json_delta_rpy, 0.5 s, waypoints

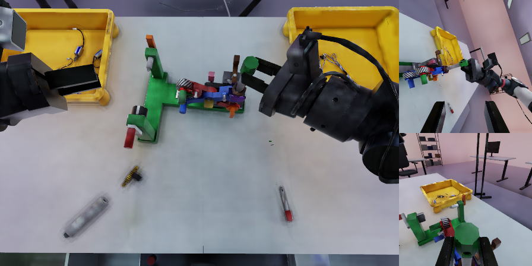R 375 -91 242, 57 79 -21, 81 -59 -1, 26. L 309 158 323, 37 -90 -22, -31 -34 89, 45. Camera 143 3 602, 29 0 -96, 1 -100 0

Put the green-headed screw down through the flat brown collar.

{"right": {"position": {"x": 0.5, "y": 0.5, "z": -5.3}, "rotation": {"roll": 0.0, "pitch": -0.1, "yaw": 0.1}, "grip": 0.00}, "left": {"position": {"x": 0.0, "y": 0.0, "z": -0.1}, "grip": 1.00}}
